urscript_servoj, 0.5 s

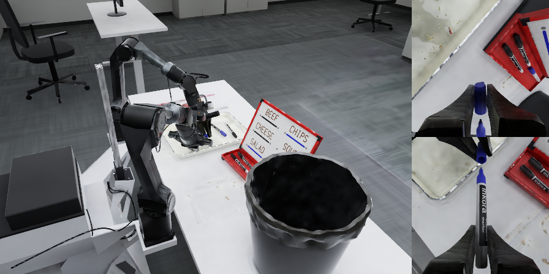R joints 48 77 -42 -2 28 3, 206 -56 134, 33 35 -88, 73 -68 0, 13. L joints -27 96 -57 -37 35 -55, 298 42 108, 17 -48 -86, 71 -55 45, 15. Camera -132 -993 840, 32 77 -55, 92 -38 -1
servoj([0.8449, 1.3383, -0.7270, -0.0324, 0.4960, 0.0571]) # right
rq_move(223) # right
servoj([-0.4770, 1.6767, -0.9998, -0.6475, 0.6072, -0.9521]) # left
rq_move(217) # left

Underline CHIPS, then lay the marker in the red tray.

servoj([0.8453, 1.3359, -0.7252, -0.0300, 0.4955, 0.0586]) # right
rq_move(255) # right
servoj([-0.5050, 1.6538, -0.9779, -0.6440, 0.5925, -0.9829]) # left
rq_move(255) # left
